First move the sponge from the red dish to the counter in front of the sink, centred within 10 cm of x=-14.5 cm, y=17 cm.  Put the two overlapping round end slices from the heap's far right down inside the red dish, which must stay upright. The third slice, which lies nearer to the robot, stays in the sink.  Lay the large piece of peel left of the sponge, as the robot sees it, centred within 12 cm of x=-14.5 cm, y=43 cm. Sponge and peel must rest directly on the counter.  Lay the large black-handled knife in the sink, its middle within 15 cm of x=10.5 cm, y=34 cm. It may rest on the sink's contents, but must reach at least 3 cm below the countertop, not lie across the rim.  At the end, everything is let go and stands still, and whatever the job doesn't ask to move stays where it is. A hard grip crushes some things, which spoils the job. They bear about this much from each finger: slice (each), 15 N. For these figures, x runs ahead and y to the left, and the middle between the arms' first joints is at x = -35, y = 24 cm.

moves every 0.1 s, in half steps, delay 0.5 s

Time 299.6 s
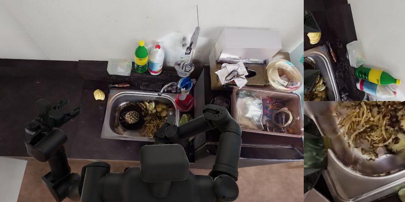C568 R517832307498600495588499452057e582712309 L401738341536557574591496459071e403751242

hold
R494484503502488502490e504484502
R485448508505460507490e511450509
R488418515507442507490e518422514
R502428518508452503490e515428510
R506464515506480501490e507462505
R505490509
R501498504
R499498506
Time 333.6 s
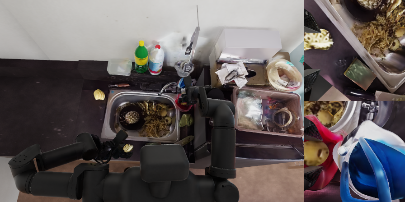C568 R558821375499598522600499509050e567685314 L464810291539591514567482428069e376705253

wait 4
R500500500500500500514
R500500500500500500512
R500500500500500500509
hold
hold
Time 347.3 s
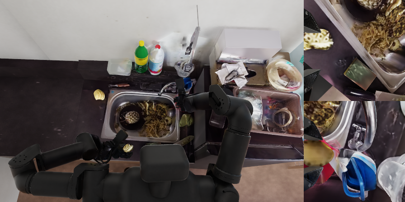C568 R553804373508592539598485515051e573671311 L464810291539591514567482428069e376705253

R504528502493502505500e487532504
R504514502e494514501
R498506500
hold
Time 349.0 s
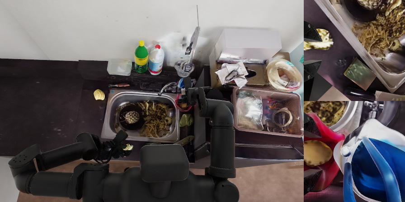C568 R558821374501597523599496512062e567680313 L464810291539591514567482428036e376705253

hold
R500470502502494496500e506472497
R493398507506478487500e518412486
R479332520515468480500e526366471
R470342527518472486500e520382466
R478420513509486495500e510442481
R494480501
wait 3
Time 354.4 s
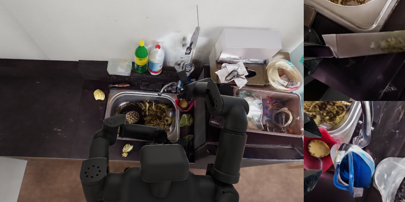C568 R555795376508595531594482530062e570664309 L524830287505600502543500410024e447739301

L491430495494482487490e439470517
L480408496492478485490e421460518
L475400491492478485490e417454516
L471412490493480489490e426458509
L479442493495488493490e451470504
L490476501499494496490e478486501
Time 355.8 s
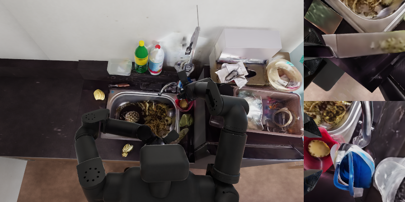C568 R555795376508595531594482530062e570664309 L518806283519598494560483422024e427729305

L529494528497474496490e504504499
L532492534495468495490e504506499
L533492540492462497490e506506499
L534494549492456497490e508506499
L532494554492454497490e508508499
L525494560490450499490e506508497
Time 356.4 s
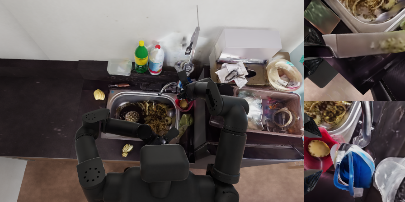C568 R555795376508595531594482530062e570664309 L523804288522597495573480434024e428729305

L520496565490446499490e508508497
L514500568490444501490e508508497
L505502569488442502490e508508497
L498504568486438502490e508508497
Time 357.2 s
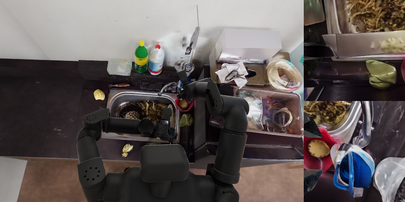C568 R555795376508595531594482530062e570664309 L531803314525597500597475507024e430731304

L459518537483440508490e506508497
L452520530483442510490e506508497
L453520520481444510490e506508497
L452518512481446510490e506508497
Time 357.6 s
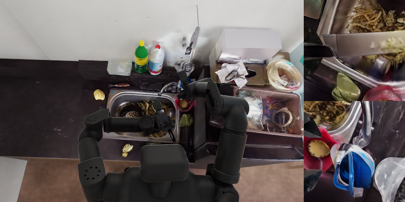C568 R555795376508595531594482530062e570664309 L526805325521598500586482547024e431733303

L453516502481450510490e505508495
L458516497483454508490e504508497
L461514491483458508490e504506497
L465512490485464508490e506506497
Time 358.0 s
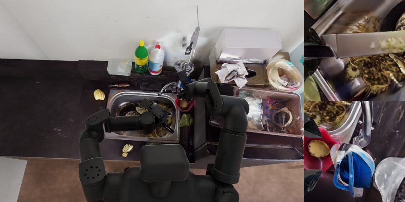C568 R555795376508595531594482530062e570664309 L516809332515599495558495581024e432734303

L471510488487468508490e506506497
L476508485487472506490e506506499
L484506486489478505490e504504499
L487504490494484503490e504502499
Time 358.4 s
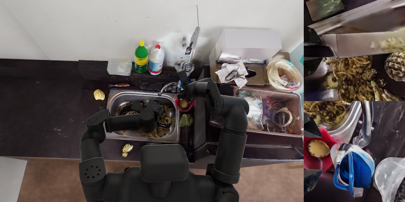C568 R555795376508595531594482530062e570664309 L506812332512598486526510596024e433735302

L495502491496492501490e504502499
Le502502498
hold
hold
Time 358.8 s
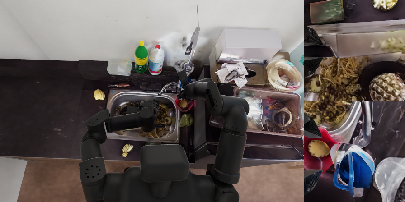C568 R555795376508595531594482530062e570664309 L500814330510598480505519598024e434736302

hold
hold
L502510502e506502501
L505534509501500504490e518508498
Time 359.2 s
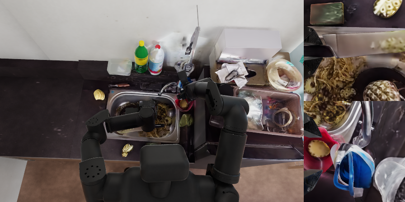C568 R555795376508595531594482530062e570664309 L499814329510597479501521598024e434737302

L506568513505500507490e535518492
L511598509509500509490e548528486
L509616505509498511490e557532481
L510624501511500511490e565534476
L506624497513500512490e568532472
L503618490513500512490e566530470
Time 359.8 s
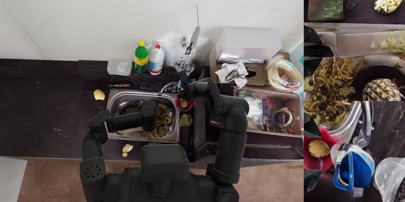C568 R555795376508595531594482530062e570664309 L500821331508598482500518598024e438738301

L501602490515500510490e562526469
L499582490513500510490e552520470
L497558490509502507490e541514477
L501534490506502503490e524508485
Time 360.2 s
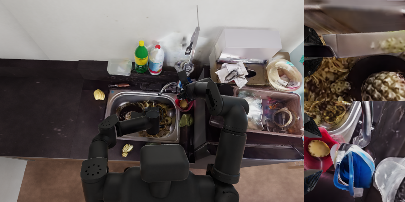C568 R555795376508595531594482530062e570664309 L501848334499600493498507600024e450745296

L501514494e509504493
L500504498
hold
hold
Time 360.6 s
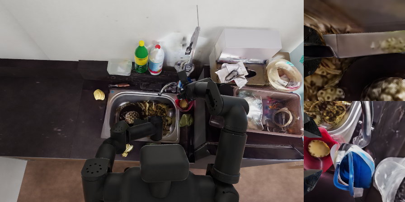C568 R555795376508595531594482530062e570664309 L501863333494600502498498600024e459748292

hold
L500500500500500500514
L500500500500500500513
L500500500500500500510
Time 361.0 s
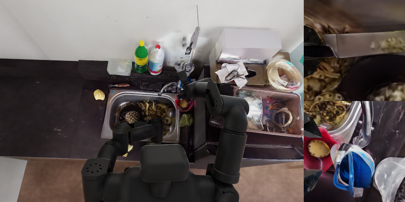C568 R555795376508595531594482530062e570664309 L501864333494600503499497600024e461749290

hold
hold
hold
hold
hold
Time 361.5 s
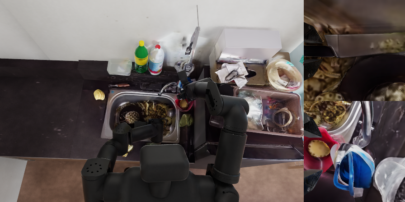C568 R555795376508595531594482530062e570664309 L501864333494600503499497600034e461749290

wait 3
L501486504496496498500e493496505
L508444513485484488500e469486522
L514388536479474477500e439474539
L514342562480470469500e422464545
L509334570486476468500e423462539
L503378555493484477500e444472525
L496446530499492490500e474486511
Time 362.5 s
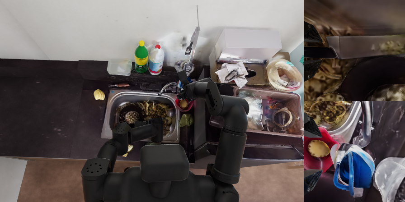C568 R555795376508595531594482530062e570664309 L502860332497600496494504600035e457747293

L497486508
L496498500
hold
hold
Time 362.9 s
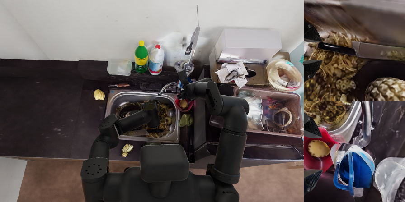C568 R555795376508595531594482530062e570664309 L505831342519597485480519596035e447743299

hold
hold
hold
hold
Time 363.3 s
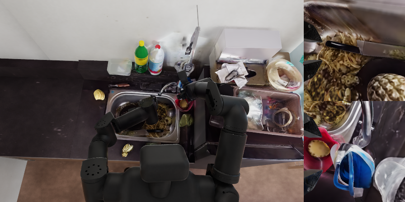C568 R555795376508595531594482530062e570664309 L505829343520597485480519596035e445741300

hold
hold
hold
hold
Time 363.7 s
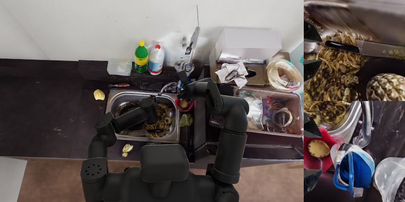C568 R555795376508595531594482530062e570664309 L505829343520597485480519596035e444741300

hold
hold
hold
hold
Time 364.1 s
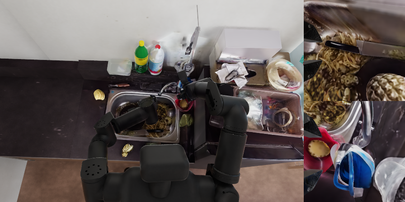C568 R555795376508595531594482530062e570664309 L505829343520597485480519596035e444741300

hold
hold
hold
hold
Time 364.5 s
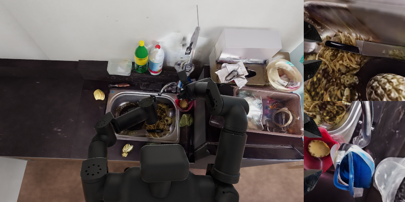C568 R555795376508595531594482530062e570664309 L505829343520597485480519596035e444741300

done
